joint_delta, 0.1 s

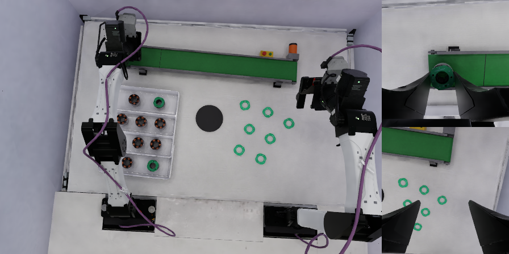R joints -1 95 88 -44 -3 -6, 418 -307 209, 63 4 -78, 9 -100 2, 93. L joints 2 137 121 -34 4 4, 594 322 91, 65 -4 -76, -6 -100 1, 43. Camera 159 77 1064, 15 1 -99, 5 -100 0

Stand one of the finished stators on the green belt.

L495507493508487492457
